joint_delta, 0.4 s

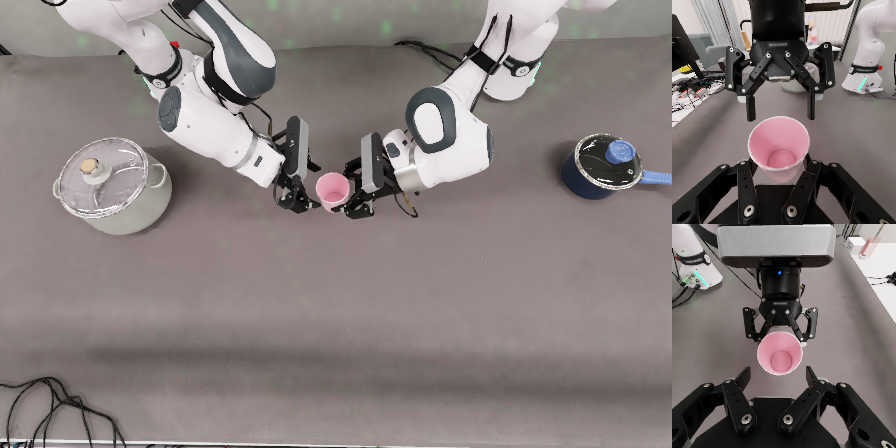R joints 20 14 23 -121 44 151 -85, 454 -39 226, 0 58 -82, 100 0 1, 89. L joints -23 24 -20 -117 -88 148 128, 456 -3 188, 0 -82 -57, -100 0 0, 69. Camera 802 32 935, -35 -4 -94, 0 100 -4

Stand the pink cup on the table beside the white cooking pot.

R529534491534469513543500 L501496500495499497502460
